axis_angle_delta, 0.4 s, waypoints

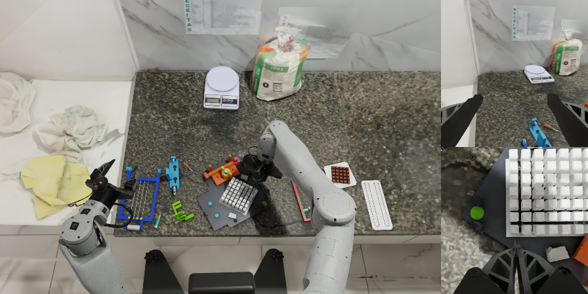R 482 -155 48, -23 12 -97, 48 88 -1, 0. L 461 292 272, 93 -28 -25, -28 -96 3, 82. Camera 8 12 1236, 47 -2 -88, -2 -100 2

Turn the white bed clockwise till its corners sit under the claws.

right position: -1.7 0.0 -1.0; rotation: 0.02 0.02 -1.00 6.9
